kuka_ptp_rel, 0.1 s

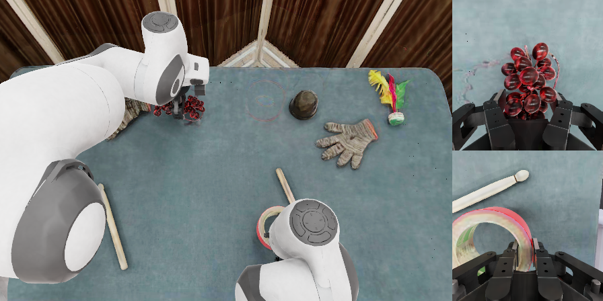R joints 7 -8 14 -170 6 161 60, 305 -143 67, 0 -1 -100, -100 -2 0, 16. L joints -5 40 -5 -96 5 136 28, 677 143 58, 2 0 -100, -100 -8 -2, 57. Camera 218 -18 852, 38 2 -92, 8 -100 1

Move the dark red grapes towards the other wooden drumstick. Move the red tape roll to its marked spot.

R: PTP_REL {A1 -0.03, A2 0.00, A3 0.06, A4 0.04, A5 -0.01, A6 -0.01, A7 0.03}
R: GRIP(0.0)
L: PTP_REL {A1 -0.02, A2 0.00, A3 0.03, A4 0.05, A5 -0.01, A6 -0.12, A7 -0.08}
L: GRIP(17.3)
